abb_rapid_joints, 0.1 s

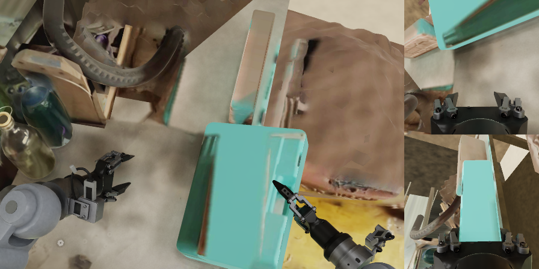R joints -34 23 -38 90 130 -13 -29, 504 -200 90, 65 71 -28, -4 -34 -94, 65. L joints 64 -59 -18 -119 51 15 59, 479 147 95, 62 -31 -72, -76 2 -65, 68. Camera 146 -95 1024, 44 9 -89, 20 -98 0
T_ROB_R: MoveAbsJ [-34.4,22.7,-37.6,90.2,130.3,-13.2,-28.8], vmax, fine, tool0;
T_ROB_R: g_MoveTo 64.5;
T_ROB_L: MoveAbsJ [63.7,-58.6,-18.1,-119.2,50.5,15.5,59.3], vmax, fine, tool0;
T_ROB_L: g_MoveTo 68.0;

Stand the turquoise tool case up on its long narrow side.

T_ROB_R: MoveAbsJ [-31.3,18.0,-36.1,97.6,130.6,-11.6,-19.2], vmax, fine, tool0;
T_ROB_R: g_MoveTo 27.9;
T_ROB_L: g_MoveTo 67.6;
